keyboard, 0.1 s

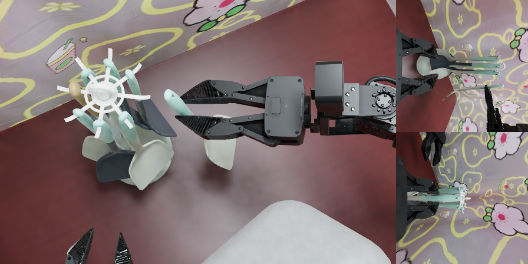R -18 657 174, -96 26 9, 9 -1 100, 19. L -145 791 2, 14 23 96, 99 0 -15, 40. Camera 1017, 0 98 21, 100 0 0

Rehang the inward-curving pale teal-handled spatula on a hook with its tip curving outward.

R> a6 f1 s1 x19 L> z2
